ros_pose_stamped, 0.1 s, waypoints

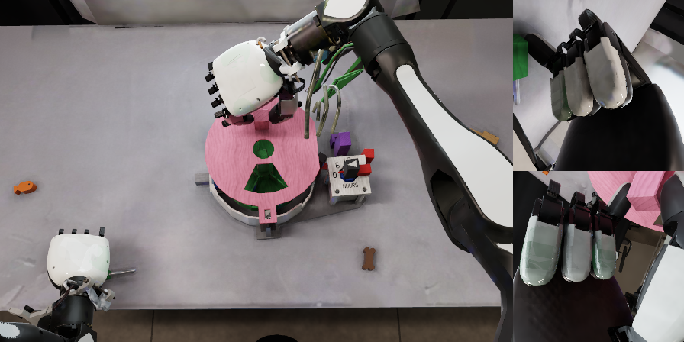R 481 16 170, -37 -8 -93, 8 -100 6, 23, tips 32 94 73, 37 48 77, 25 72 2, 41 69 -11, 56 66 -23. L 242 327 10, 3 -16 -99, 99 15 0, 14, tips 29 -92 71, 31 -56 77, 11 -76 7, 25 -76 -5, 41 -76 -18. Camera 149 -4 856, 33 4 -94, 1 -100 -3
right_pose: {position: {x: 0.4815, y: 0.0159, z: 0.1702}, orientation: {x: 0.981, y: 0.033, z: -0.189, w: 0.035}}
right_gripper: {position: 0.0228}
right_thumb: {thumb_x: 0.0322, thumb_y: 0.0937, thumb_z: 0.0725}
right_index: {index_x: 0.0369, index_y: 0.0478, index_z: 0.0769}
right_middle: {middle_x: 0.0250, middle_y: 0.0718, middle_z: 0.0017}
right_ring: {ring_x: 0.0406, ring_y: 0.0686, ring_z: -0.0106}
right_little: {little_x: 0.0561, little_y: 0.0657, little_z: -0.0228}
left_pose: {position: {x: 0.2422, y: 0.3265, z: 0.0100}, orientation: {x: 0.650, y: 0.756, z: -0.052, w: 0.062}}
left_gripper: {position: 0.0141}
left_thumb: {thumb_x: 0.0294, thumb_y: -0.0925, thumb_z: 0.0712}
left_index: {index_x: 0.0313, index_y: -0.0562, index_z: 0.0775}
left_middle: {middle_x: 0.0108, middle_y: -0.0764, middle_z: 0.0071}
left_ring: {ring_x: 0.0253, ring_y: -0.0764, ring_z: -0.0050}
left_little: {little_x: 0.0406, little_y: -0.0761, little_z: -0.0177}

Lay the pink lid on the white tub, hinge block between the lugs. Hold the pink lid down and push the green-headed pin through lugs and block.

right_pose: {position: {x: 0.4786, y: 0.0196, z: 0.1626}, orientation: {x: 0.980, y: 0.038, z: -0.193, w: 0.034}}
right_gripper: {position: 0.0000}
left_pose: {position: {x: 0.2425, y: 0.3256, z: 0.0100}, orientation: {x: 0.647, y: 0.758, z: -0.054, w: 0.062}}
left_gripper: {position: 0.0000}
left_thumb: {thumb_x: 0.0294, thumb_y: -0.0926, thumb_z: 0.0712}
